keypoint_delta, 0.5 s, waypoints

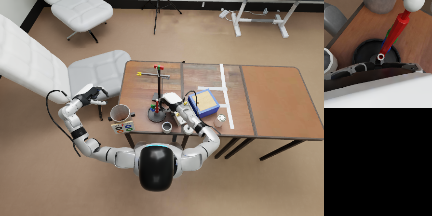R -1 989 549, -63 77 -12, -40 -19 90, 11, tips -19 123 165, -20 144 169, -20 111 95, -39 113 88, -57 125 83. L -291 803 503, 77 64 2, 1 -4 100, 26, tips 5 115 170, 5 154 172, 13 112 98, 34 115 95, 53 125 92. Camera 1067, 0 87 49, 100 0 0

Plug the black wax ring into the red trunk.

R498504501499499504503500496t500499500i500500500l500500500 L500500500500500504500500495t500501500i500499500
